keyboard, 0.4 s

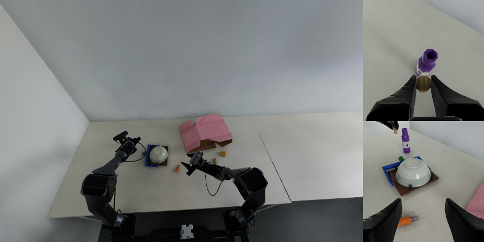R 44 860 395, -76 40 51, 56 -1 83, 60. L -338 846 498, -32 75 58, 81 -10 58, 20. Camera 987, 1 77 64, 100 -2 0

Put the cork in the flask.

R> x1 L> r8 w6 i2 e5 j6 x20
